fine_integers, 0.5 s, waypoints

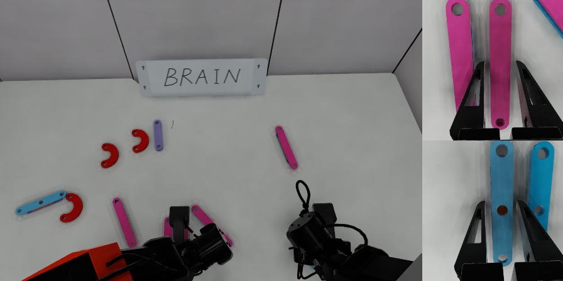R 219 -233 16, 47 1 -88, 1 -100 0, 29. L 221 65 14, 47 0 -88, 0 -100 -1, 29. Camera 40 -4 847, 48 0 -87, -2 -100 -1
21892,-23344,1617,-30470,-200,-7551,2923,22071,6526,1375,-30420,63,-7610,2939

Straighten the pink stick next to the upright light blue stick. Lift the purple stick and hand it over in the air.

23256,-17804,7512,-29675,-2310,-7879,3628,27318,7703,6833,-30242,-681,-8612,3608
